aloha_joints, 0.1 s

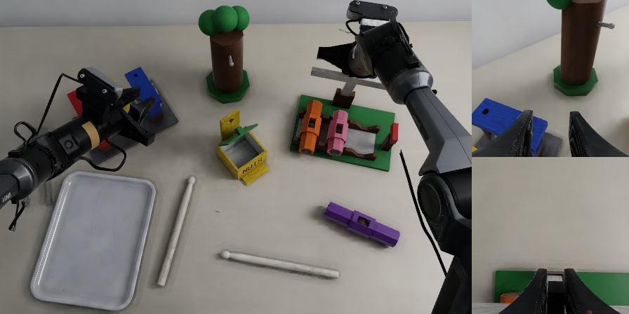R joints 14 120 -100 -16 49 32, 516 -238 154, 48 -11 -87, -22 -98 0, 12. L joints -2 100 -46 62 -35 -39, 433 177 164, 74 -51 -44, -59 -81 -5, 27. Camera -2 1 856, 41 0 -91, 0 -100 0
[-0.032, 1.739, -0.807, 1.077, -0.605, -0.675, 0.29, 0.247, 2.095, -1.739, -0.275, 0.862, 0.561, 0.13]

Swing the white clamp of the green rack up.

[-0.032, 1.739, -0.807, 1.077, -0.605, -0.675, 0.29, 0.247, 2.097, -1.734, -0.276, 0.845, 0.554, 0.08]
